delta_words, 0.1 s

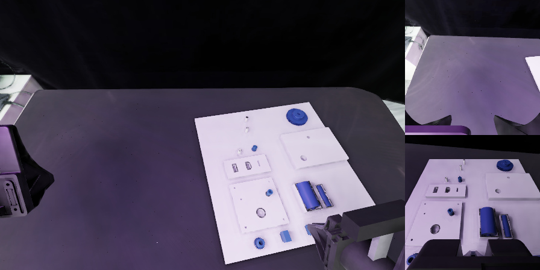R 234 444 60, -16 59 79, 98 0 20, 6. L -258 277 97, -8 68 73, 100 2 9, 73. Camera 491, 1 84 55, 100 -1 0

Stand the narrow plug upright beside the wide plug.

R right 1 down 6 near 1 tipnear 2 cw 1 close 6 L right 0 tipaway 0 open 1
